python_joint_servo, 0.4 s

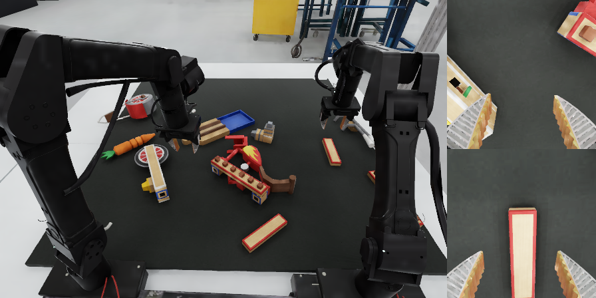R joints -4 137 126 -73 2 -3, 486 -337 95, 9 -5 -99, -4 -100 4, 53. L joints -27 97 78 -62 1 -17, 301 129 143, 11 -8 -99, -19 -98 6, 48. Camera -195 -3 566, 75 4 -66, 4 -100 -1
right.servo_j([-0.070, 2.396, 2.194, -1.268, 0.033, -0.059])
right.gripper.move(0.053)
left.servo_j([-0.480, 1.698, 1.364, -1.087, 0.021, -0.294])
left.gripper.move(0.048)

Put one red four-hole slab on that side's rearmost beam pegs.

right.servo_j([-0.090, 2.487, 2.316, -1.388, 0.003, -0.086])
left.servo_j([-0.411, 1.590, 1.323, -1.127, 0.032, 0.190])
